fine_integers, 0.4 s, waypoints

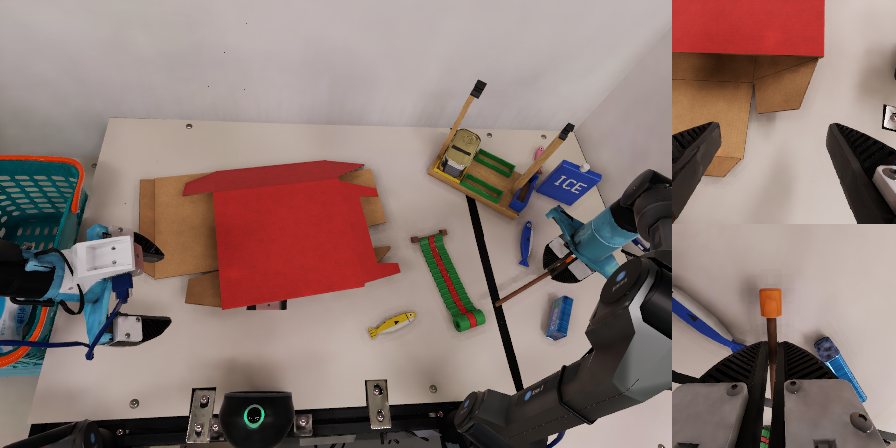R 262 -501 47, -3 1 -100, -90 -44 3, 7. L 221 200 89, 16 -59 -79, -98 -19 -5, 92. Camera 2 -1 711, 47 -12 -88, -5 -99 10
26179,-50070,4740,26570,-16583,-522,709,22063,19960,8921,20474,-17085,7388,9157

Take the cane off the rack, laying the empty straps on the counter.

25862,-54704,2720,24722,-19195,-144,0,22062,19960,8921,20476,-17103,7372,9222
